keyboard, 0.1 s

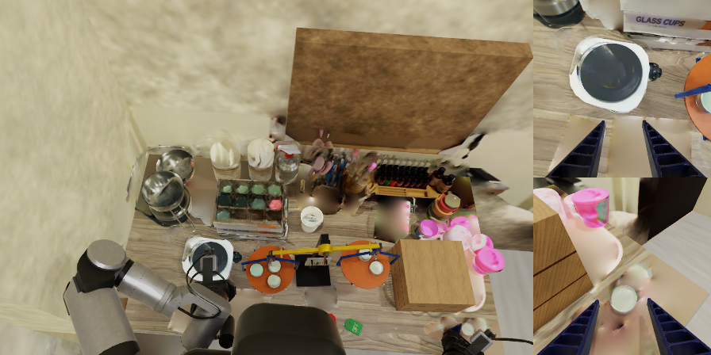R 637 1258 159, 59 50 63, 72 1 -69, 58. L -121 1170 289, -4 82 58, 100 0 7, 46. Camera 1301, 2 88 48, 100 -2 0

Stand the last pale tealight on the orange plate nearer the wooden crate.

-
